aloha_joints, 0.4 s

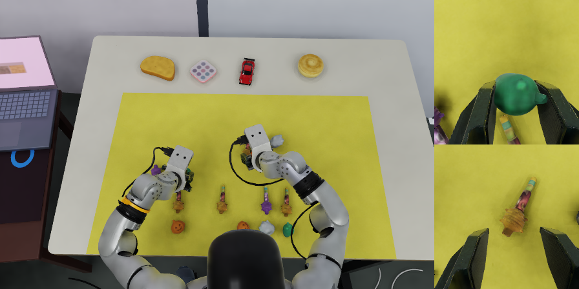R joints -73 -38 45 19 96 59 -38, 392 -64 61, 56 22 -80, 36 -93 -1, 46. L joints -53 51 -26 -3 -85 71 26, 342 121 47, 52 -26 -81, -43 -90 1, 29. Camera -10 42 972, 43 -1 -90, -2 -100 0
[-0.924, 0.882, -0.458, -0.054, -1.477, 1.244, 0.454, 0.36, -1.281, -0.672, 0.794, 0.328, 1.674, 1.028, -0.663, 0.57]

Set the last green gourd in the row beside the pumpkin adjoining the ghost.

[-0.755, 0.908, -0.401, -0.422, -1.636, 1.243, 0.602, 0.00, -1.281, -0.672, 0.794, 0.328, 1.674, 1.028, -0.663, 0.58]
